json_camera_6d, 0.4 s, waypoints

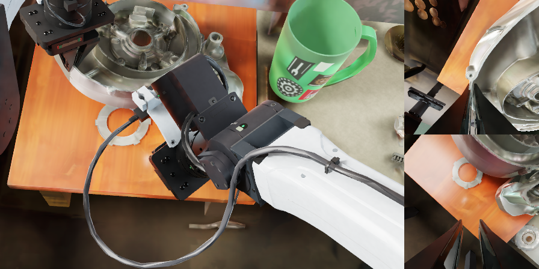R -34 32 671, -35 9 93, 75 -57 33, 30. L -186 -104 695, -20 56 81, 77 -42 48, 7. Camera 697, 10 -39 -91
{"right": {"position": [-0.034, 0.032, 0.671], "rotation": [-0.568, -0.813, -0.129, 0.747, -0.575, 0.335], "gripper": 0.030}, "left": {"position": [-0.186, -0.104, 0.695], "rotation": [-0.603, -0.719, 0.346, 0.773, -0.417, 0.478], "gripper": 0.007}}

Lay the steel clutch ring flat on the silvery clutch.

{"right": {"position": [-0.119, 0.007, 0.691], "rotation": [-0.481, -0.803, -0.352, 0.741, -0.587, 0.326], "gripper": 0.031}, "left": {"position": [-0.186, -0.104, 0.695], "rotation": [-0.603, -0.719, 0.346, 0.772, -0.418, 0.479], "gripper": 0.000}}
